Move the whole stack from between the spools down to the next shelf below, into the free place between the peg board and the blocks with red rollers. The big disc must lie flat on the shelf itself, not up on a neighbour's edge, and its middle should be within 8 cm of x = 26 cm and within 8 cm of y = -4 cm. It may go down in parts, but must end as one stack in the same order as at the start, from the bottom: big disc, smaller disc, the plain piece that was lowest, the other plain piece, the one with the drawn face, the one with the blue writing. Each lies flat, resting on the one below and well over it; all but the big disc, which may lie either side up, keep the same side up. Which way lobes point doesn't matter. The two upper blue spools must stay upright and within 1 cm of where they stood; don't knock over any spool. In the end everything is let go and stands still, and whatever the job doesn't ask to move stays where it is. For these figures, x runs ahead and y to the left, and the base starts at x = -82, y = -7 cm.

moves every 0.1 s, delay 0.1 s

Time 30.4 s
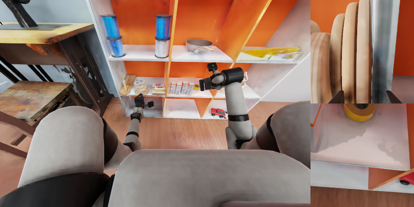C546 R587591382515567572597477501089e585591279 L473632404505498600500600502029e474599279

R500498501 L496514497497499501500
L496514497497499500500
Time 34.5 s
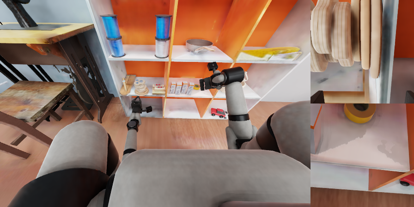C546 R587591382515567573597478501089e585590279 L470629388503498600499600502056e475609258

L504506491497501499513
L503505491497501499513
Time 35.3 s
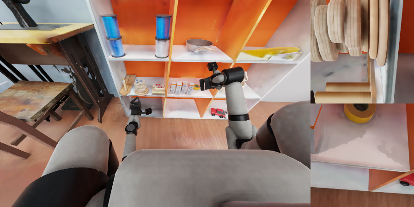C546 R587591382515567573597478501089e585590279 L469626382503498600499600502069e475610251

L503507497
L503507498
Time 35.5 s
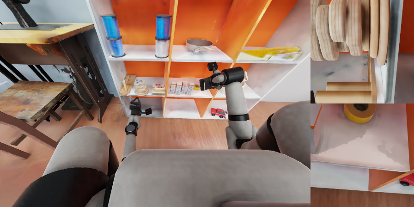C546 R587591382515567573597478501089e585590279 L469626381503498600499600502069e475610250

L503507498
L503508498
L503508498
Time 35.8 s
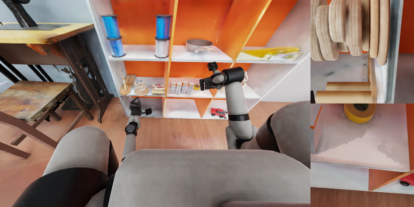C546 R587591382515567573597478501089e585590279 L469626381503499600499600501069e475610250

L503506498
L503506499
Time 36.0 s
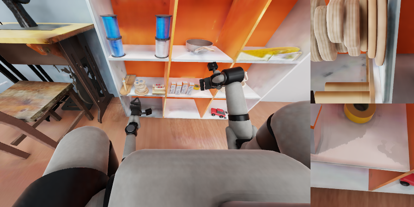C546 R587591382515567573597478501089e585590279 L470627381503499600499600501069e475610250

L502505499
L502505499
L502505499
L502505499
L502505499
L502505499
L501505499
L501504499
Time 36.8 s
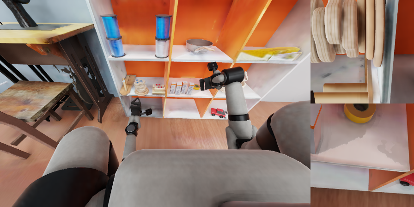C546 R587591382515567573597478501089e585590279 L470627381503500600499600500069e475610249

L500502499
L500502499
L500502500
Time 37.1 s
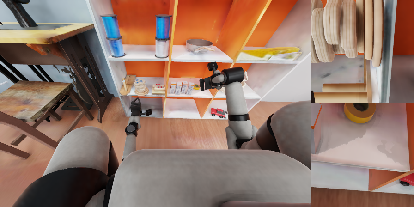C546 R587591382515567573597478501089e585590279 L470627381504500600499600500069e475610249

hold
hold
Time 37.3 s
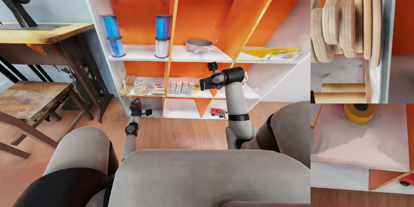C546 R587591382515567573597478501089e585590279 L470628381504500600499600500069e475610249

hold
hold
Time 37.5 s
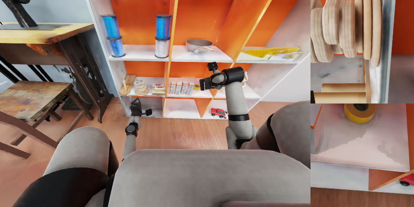C546 R587591382515567573597478501089e585590279 L470628381504500600499600500069e475610249

hold
hold
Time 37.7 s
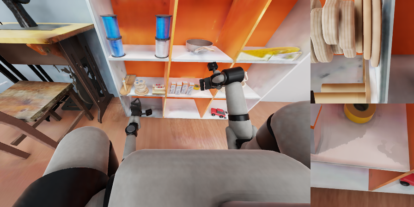C546 R587591382515567573597478501089e585590279 L470628381504500600499600500069e475610249

hold
hold
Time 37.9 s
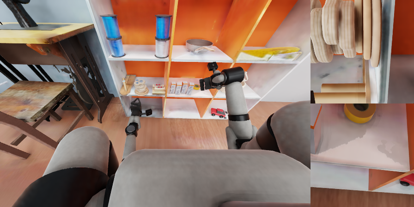C546 R587591382515567573597478501089e585590279 L470628381504500600499600500069e475610249

hold
hold
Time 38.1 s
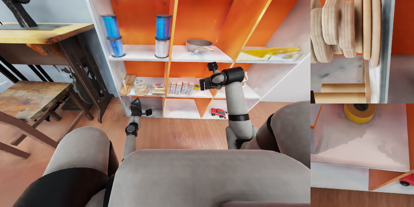C546 R587591382515567573597478501089e585590279 L470628381504500600499600500069e475610249

hold
hold
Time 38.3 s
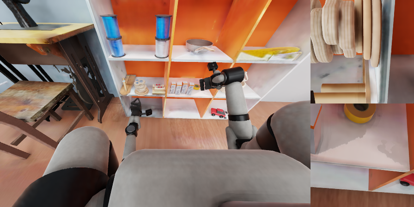C546 R587591382515567573597478501089e585590279 L470628381504500600499600500069e475610249

done
